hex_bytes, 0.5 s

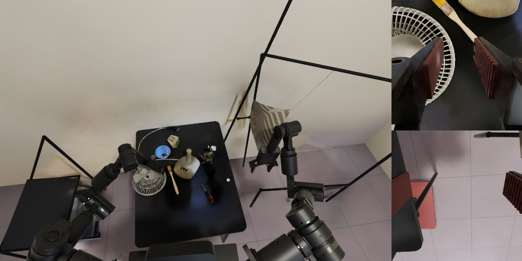R 365 1089 559, -1 100 -3, 100 1 7, 86. L -208 1082 558, 26 94 20, 90 -16 -42, 32. Camera 1234, 0 79 62, 100 0 0

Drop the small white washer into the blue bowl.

800800800800800800000AA0D54ADA76E96BA629AE
